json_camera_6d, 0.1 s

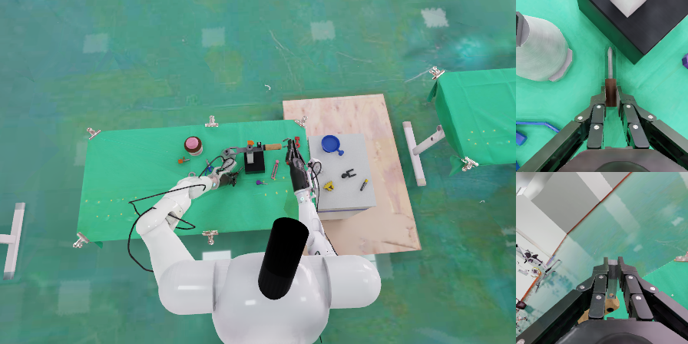R 149 -131 1254, -15 -92 37, 73 15 67, 13. L -122 18 1454, 33 -11 94, 79 58 -21, 14. Camera 1415, 0 -30 -95
{"right": {"position": [0.149, -0.131, 1.254], "rotation": [0.669, -0.371, -0.645, 0.728, 0.148, 0.670], "gripper": 0.013}, "left": {"position": [-0.122, 0.018, 1.454], "rotation": [0.519, -0.808, -0.278, 0.787, 0.579, -0.214], "gripper": 0.014}}

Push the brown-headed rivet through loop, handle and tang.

{"right": {"position": [0.149, -0.131, 1.254], "rotation": [0.667, -0.370, -0.646, 0.729, 0.146, 0.669], "gripper": 0.000}, "left": {"position": [-0.117, 0.014, 1.427], "rotation": [0.395, -0.871, -0.293, 0.822, 0.477, -0.310], "gripper": 0.000}}
